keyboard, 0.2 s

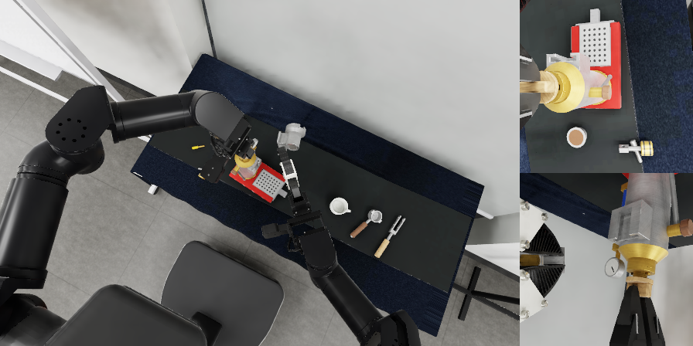R 67 961 320, -23 26 94, -19 -96 22, 12. L -56 929 305, 9 99 13, -83 0 56, 12. Camera 1174, -1 97 25, 100 1 0

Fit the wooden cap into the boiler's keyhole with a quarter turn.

R> x12 L> a1 f2 x12
